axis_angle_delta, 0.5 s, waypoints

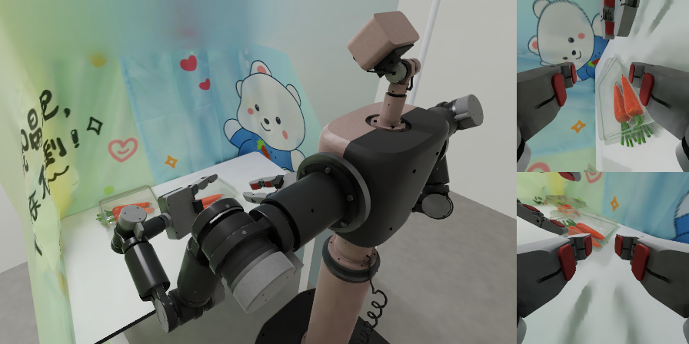R 468 15 93, 84 40 -37, 46 -88 12, 50. L 510 141 124, 37 -89 -27, -40 11 -91, 106. Camera -238 556 795, 63 -53 -56, -64 -77 0

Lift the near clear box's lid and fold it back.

right position: 0.0 0.0 0.0; gripper: 5.0
left position: 0.3 0.0 3.2; rotation: 0.10 -0.98 -0.16 6.8; gripper: 10.6
